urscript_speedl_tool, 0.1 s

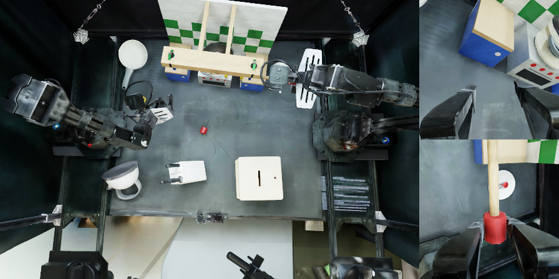R 247 738 311, -12 92 36, 11 -35 93, 24. L -171 910 317, 25 45 86, 85 -53 3, 41. Camera 1029, -1 98 18, 100 1 0

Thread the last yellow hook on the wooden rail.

speedl(in_tool([0.000, 0.000, 0.000, 0.00, 0.00, 0.00]), a=5) # right
rq_move(255) # right
speedl(in_tool([-0.031, -0.193, 0.029, 0.63, -0.19, 0.63]), a=5) # left
rq_move(88) # left
